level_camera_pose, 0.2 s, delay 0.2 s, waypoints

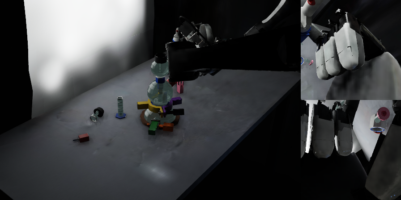R 186 693 1443, -28 96 7, 89 29 -35, 46, tips 43 109 70, 45 38 76, 27 74 5, 40 74 -9, 51 73 -27. L 92 537 1292, -59 67 44, 39 -24 89, 34, tips 35 -103 70, 35 -42 72, 12 -75 5, 24 -76 -10, 38 -77 -26. Camera 737, 0 51 86, 100 0 0
R546673611472596507589529465046t500500500i500500500m500500500r500500500l500500500 L523634573441567544539476589034t500500500i500500500m500500500r500500500l500500500

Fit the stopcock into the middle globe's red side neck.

R541671603453588496581541459052t500499500i500501500 L523634573441568544540476589000
